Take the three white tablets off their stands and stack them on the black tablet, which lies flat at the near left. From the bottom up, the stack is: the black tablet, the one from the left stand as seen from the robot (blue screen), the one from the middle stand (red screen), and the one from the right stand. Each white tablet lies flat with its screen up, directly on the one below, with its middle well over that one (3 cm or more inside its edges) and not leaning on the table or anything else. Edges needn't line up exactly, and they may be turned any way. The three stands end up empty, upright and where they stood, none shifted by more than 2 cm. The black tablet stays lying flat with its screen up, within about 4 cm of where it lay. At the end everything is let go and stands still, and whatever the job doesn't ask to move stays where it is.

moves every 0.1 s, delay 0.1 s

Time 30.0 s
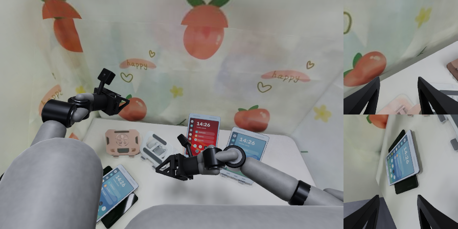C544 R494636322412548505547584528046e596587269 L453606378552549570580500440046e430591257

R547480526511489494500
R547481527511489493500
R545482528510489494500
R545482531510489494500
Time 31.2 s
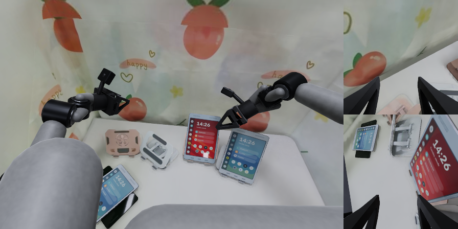C544 R545619358427568491541554574046e606555286 L453606378552549570580500440046e430591257

R514489519505494499500
R510491514503496499500
R504494507
R500495504
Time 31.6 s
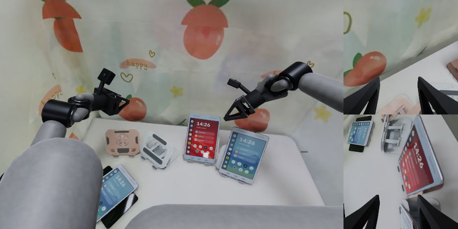C544 R551616364429570490538550578046e605552289 L453606378552549570580500440046e430591257

R498497501
R498497501
R499497501
R499497501
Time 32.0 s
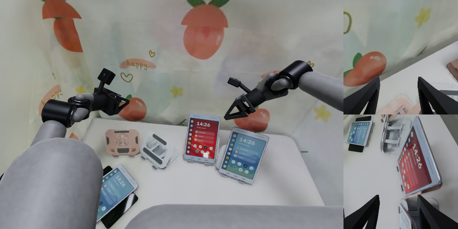C544 R550616364429569489538550578046e604551289 L453606378552549570580500440046e430591257

R499498501
hold
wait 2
R500505504500499501508
R500511508499499502508
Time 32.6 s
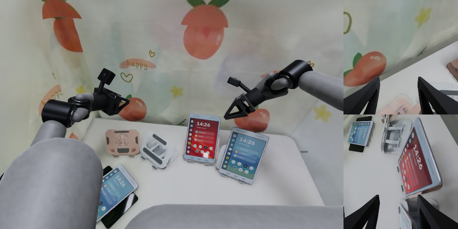C544 R550616364429569489536550579049e602552291 L453606378552549570580500440046e430591257

R500521514496498504506
R498526519495496506500
R495524516495496505500
R483520508496496505500
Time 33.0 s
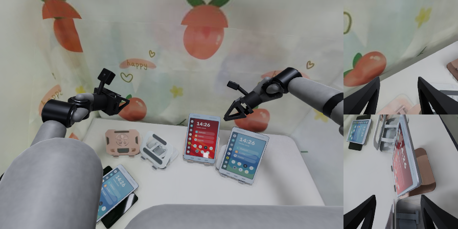C544 R552627371426565482531557576054e593556297 L453606378552549570580500440046e430591257

R477517503497497504500
R481513500498498503500
R485511498498499503500
R489511497
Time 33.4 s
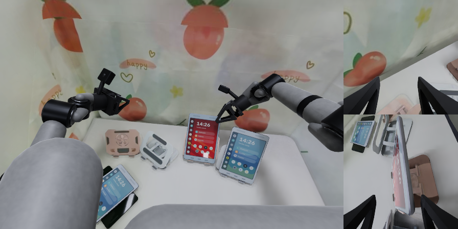C544 R545630372424561478525559576054e584559302 L453606378552549570580500440046e430591257

R490512495498499501500
R490511495e489500505
R493507497e492498504
R495504499
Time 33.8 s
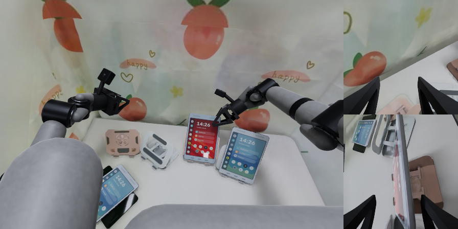C544 R542635369424560474524562574054e581560303 L453606378552549570580500440046e430591257

R495502502
R495502500
R495499497500501501481
R497496494500501501481
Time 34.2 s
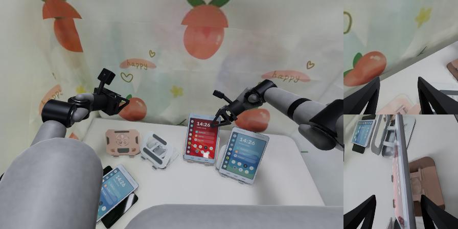C544 R539634370423559475522561576045e581560303 L453606378552549570580500440046e430591257

R503499496499501500460
R506502499499501499466e501497500
R503503500499501500480
R500502500500501500493
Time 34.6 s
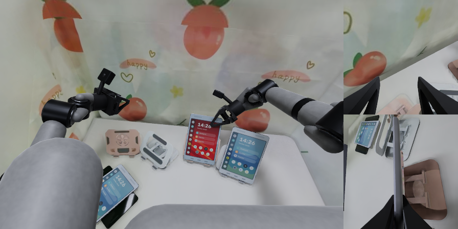C544 R540634369423558475523562575007e582559302 L453606378552549570580500440046e430591257

R500502500500501500493
R501503500500501499493
hold
R501502501
hold
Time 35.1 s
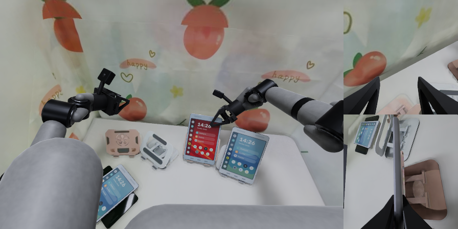C544 R540634369423558475523562575007e582559302 L453606378552549570580500440046e430591257

hold
hold
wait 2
R500490499500501500493
R500480497499501501493
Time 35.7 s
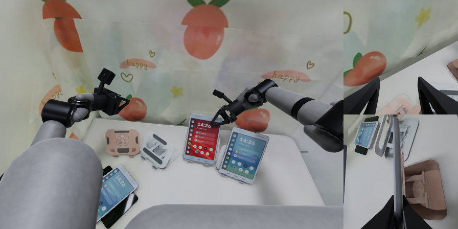C544 R539633369423559476524562575007e585558301 L453606378552549570580500440046e430591257

R495473477495503503493
R489470461493505504494
R477479454492505505494
R469492458491507505494
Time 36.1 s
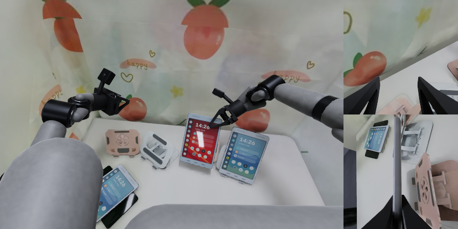C544 R534624357420556478528566569007e595557294 L453606378552549570580500440046e430591257

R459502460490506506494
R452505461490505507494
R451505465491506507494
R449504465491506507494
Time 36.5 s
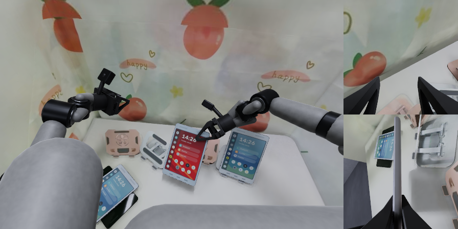C544 R517628342416550481532575558007e599563289 L453606378552549570580500440046e430591257

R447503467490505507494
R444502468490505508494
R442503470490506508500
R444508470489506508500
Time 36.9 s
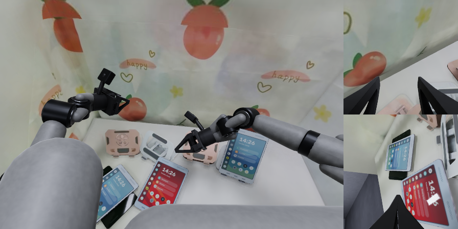C544 R497631331411543484532583545000e594574286 L453606378552549570580500440046e430591257

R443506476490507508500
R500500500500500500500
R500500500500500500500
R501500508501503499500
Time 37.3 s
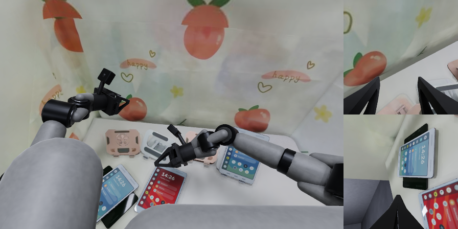C544 R490635328411543486534585540000e589582283 L453606378552549570580500440046e430591257

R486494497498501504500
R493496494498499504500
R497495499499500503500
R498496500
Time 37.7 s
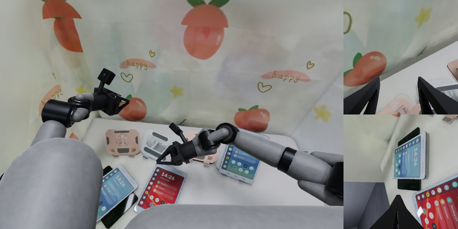C544 R486634326410541486533586539000e589581284 L453606378552549570580500440046e430591257

R498496500
R499497500e500500500
R498499499502498501500e500499501
R497501498505497499500e499498503
R498504499508495497500e498497504
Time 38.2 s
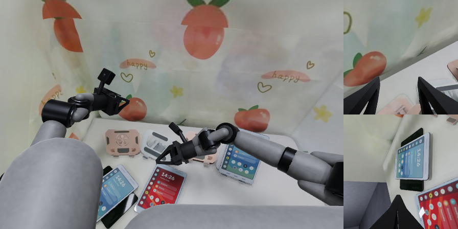C544 R486635325410541485532585542000e589581285 L453606378552549570580500440046e430591257

R497505498509493497500e497495506
R495504499512491497500e496494508
R494504498514490496500e496493509
R496506497515488496500e496492509
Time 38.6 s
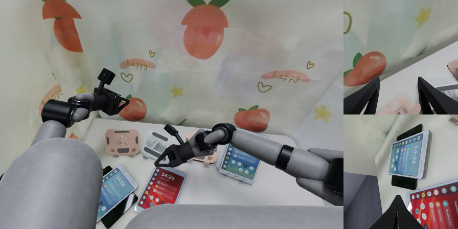C544 R484637324414547482530577556000e588579286 L453606378552549570580500440046e430591257

R496506497516486496500e495491510
R496506498518485495500e495490510
R497507498519484495500e494489511
R499507498520482494500e494488511
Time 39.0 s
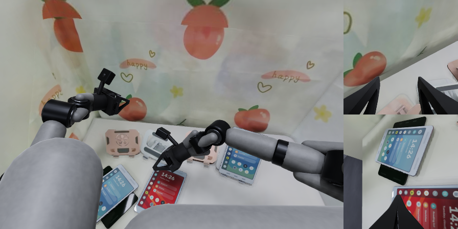C544 R483641322423559477518556581000e586575290 L453606378552549570580500440046e430591257

R501507498520480493500e494487511
R502506499520478493500e493487511
R503506500521477493500e493486511
R504507501521476493500e493485511
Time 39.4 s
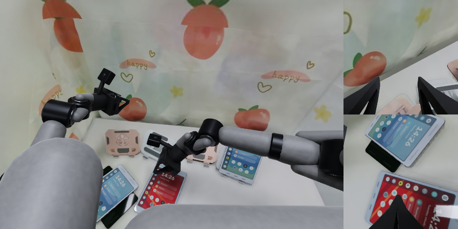C544 R484644321436572474499533595000e584571294 L453606378552549570580500440046e430591257

R507507501520475491500e493485510
R510507503520475490500e493485510
R511506505520475490500e493485509
R513505507519475489500e493485509
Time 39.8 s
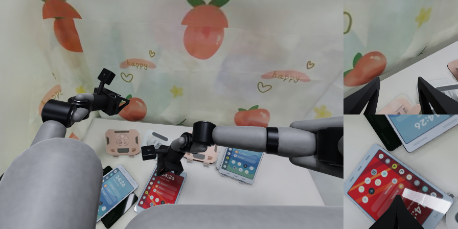C544 R488648320456587477467508594000e581565297 L453606378552549570580500440046e430591257

R514504509519475488500e493485508
R515503511518476487500e493485508
R515502512517477487500e493486507
R516500514517478487500e493486506
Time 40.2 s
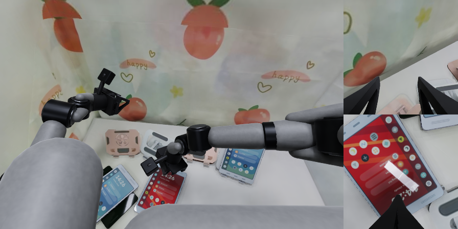C544 R494650323479597489437495577000e579560300 L453606378552549570580500440046e430591257

R516499516516479487500e494486506
R515497516515481487500e494487505
R513496516514483488500e494488504
R512495515513484489500e495489504
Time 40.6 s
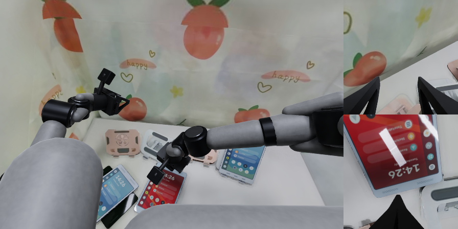C544 R501650329497600507418494556000e577555302 L453606378552549570580500440046e430591257

R510495514512486490500e496491503
R508494513510489491500e496492503
R506495510507491493500e497494502
R504496508506493495500e498495502
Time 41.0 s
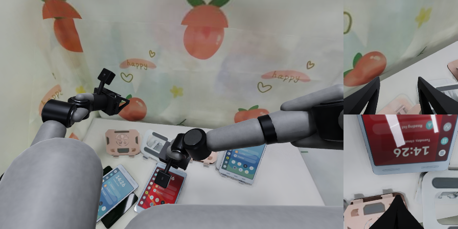C544 R504648333507598520409498542000e575552303 L453606378552549570580500440046e430591257

R504498506504496497500e499496501
R502499503502498498500e499498501
R501498503
R501499502
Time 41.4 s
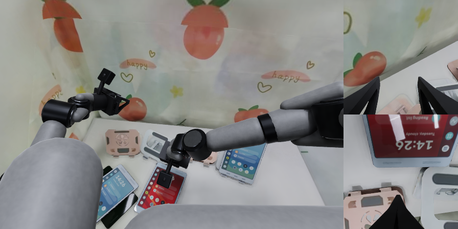C544 R505648334509597523408499539000e575551303 L453606378552549570580500440046e430591257

R501499502
R501499502
hold
hold
hold
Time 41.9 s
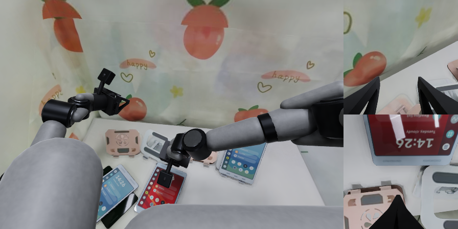C544 R505647334509597524408499539000e575552303 L453606378552549570580500440046e430591257

R502507503501500500514
R503513506502500499509
R506522509503501499523
R505528508504500499516
R505530507504500499522
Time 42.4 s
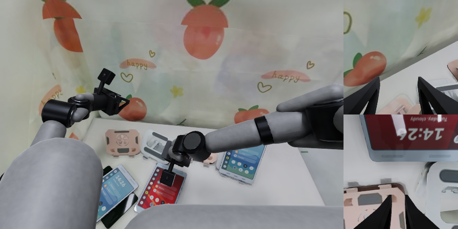C544 R508654339513595529408500539024e573555303 L453606378552549570580500440046e430591257

R503529507503500500514
R499526503502501501507
R498525499
R496519496
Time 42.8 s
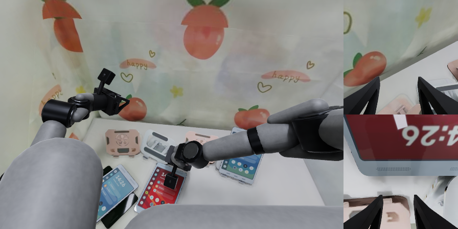C544 R510665342514594532408500539037e570561302 L453606378552549570580500440046e430591257

R497512497
R495506494
R494505490
R493504485
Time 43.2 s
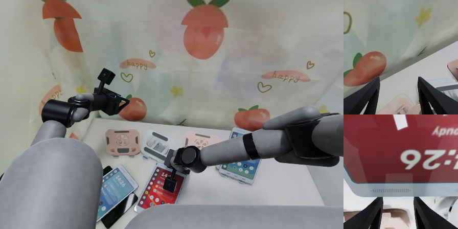C544 R509668340514594532408500539037e568564301 L453606378552549570580500440046e430591257

R492502483
R490503479
R490503478
R491503478
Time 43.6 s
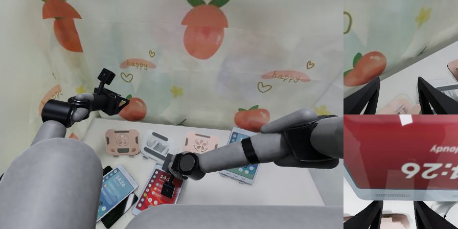C544 R507668335514593534408499539037e568565300 L453606378552549570580500440046e430591257

R491503477
R491503477
R491504476
R494505481
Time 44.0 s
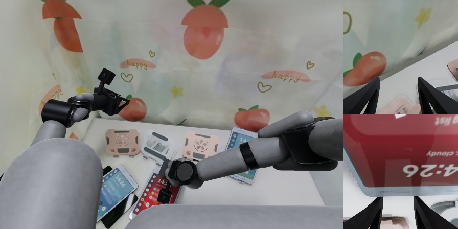C544 R504667330513593535408499539037e567566300 L453606378552549570580500440046e430591257

R494504486497500500512
R493504489497500500512
R492504492498500500524
R492504496498500500518
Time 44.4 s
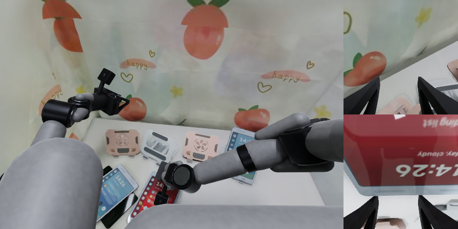C544 R501667328513593534408499538061e565567300 L453606378552549570580500440046e430591257

R494504497498500500510
R494504497498501501519
R492504497498501501518
R491504497498501500510
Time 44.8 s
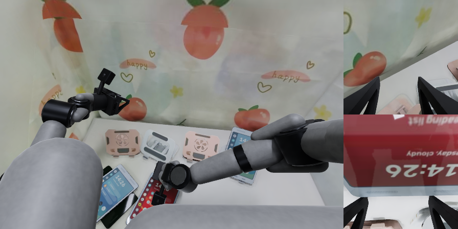C544 R499668329513593534408499538082e564568300 L453606378552549570580500440046e430591257

R493503496
R495503495
R497503495
R498503495
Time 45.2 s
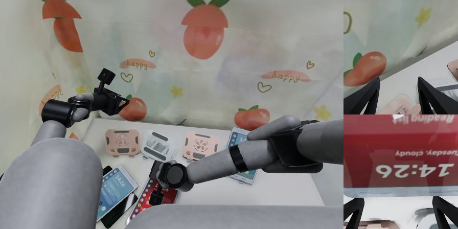C544 R498668329514593534408500539084e562568300 L453606378552549570580500440046e430591257

R498503495
R498503495
R499503495
R499502496
R500502496
R500502497
R500502497
R500502497
R500502497
R500502497
R500502497
R501502497
R501502497
R500502497
R501502498
R501502497 B495501500
R501502497 B491502500
R501502497 B486503500
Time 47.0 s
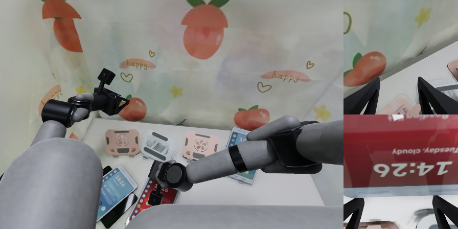C544 R497668329513594533408499540084e562568299 L453606378552549570580500440046e429591256

R501502497 B483504500
R502502497 B482505500
R501502498 B482505500
R501502498 B482506500
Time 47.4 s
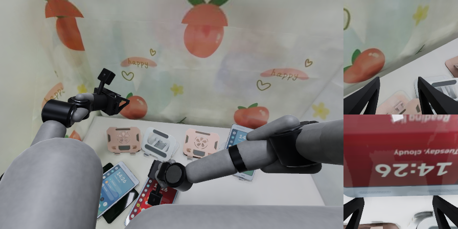C544 R497667329513594533408499539084e562568300 L453606378552549570580500440046e429591257

R501502498 B482505500
R501502498 B482505500
R501502498 B482505500
R501502498 B480503500
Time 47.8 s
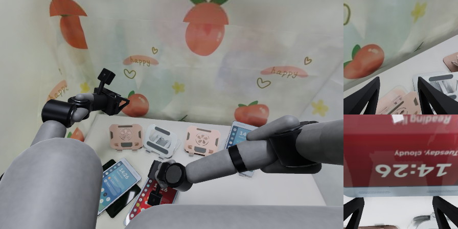C544 R497668329513594532408499539084e562568299 L453606378552549570580500440046e430591256

R501501498 B478503500
R501502498 B478503501
R502501500 B479504501
R504503501 B480504500
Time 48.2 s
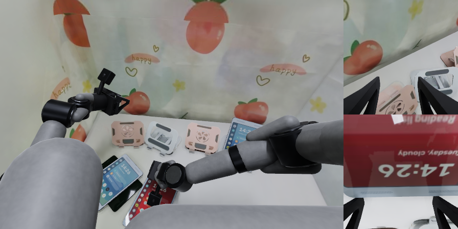C544 R496667328512594532408499539084e562569300 L453606378552549570580500440046e429591256

R503502500 B480505500
R503502500 B479505500
R503502499 B479506500
R503501500 B481505500
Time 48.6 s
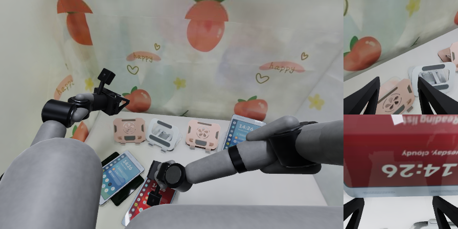C544 R496668328512594532408498539084e562569300 L453606378552549570580500440046e430591257

R503501500 B481505500
R503501500 B482505500
R502501500 B482505501
R502501499 B482505501
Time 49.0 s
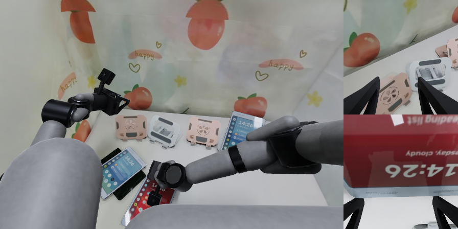C544 R496668328512594533408498539084e561569300 L453606378552549570580500440046e429591257

R502501499 B482505500
R502501500 B480504500
B479503500
B479503500
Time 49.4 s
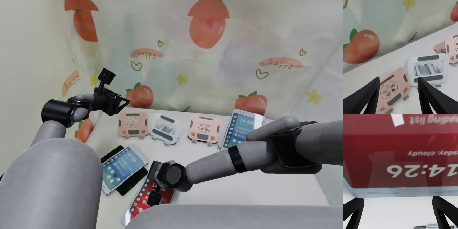C544 R496668328512594533408499539084e562568300 L453606378552549570580500440046e430591257

B480504501
B481504501
R500501498 B481505500
R500501498 B479506500
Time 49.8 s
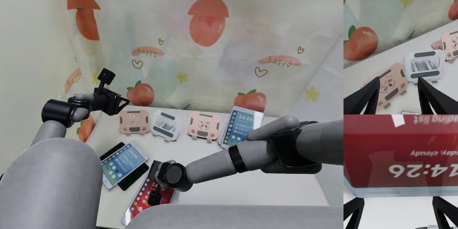C544 R497668329513594533408499539084e561568299 L453606378552549570580500440046e429591256

R500501498 B477507500
R500501498 B477507500
R500501497 B479506500
R500501497 B480505500
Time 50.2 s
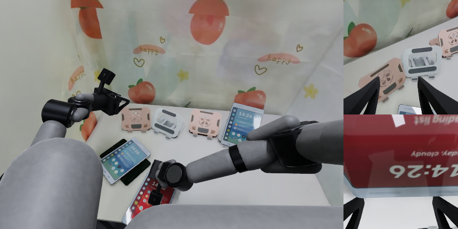C544 R497668330513593533408499539084e562568300 L453606378552549570580500440046e430591257

R499501496 B481505500
R499502495 B482505500
R499502497 B482505500
R499501498 B484505500
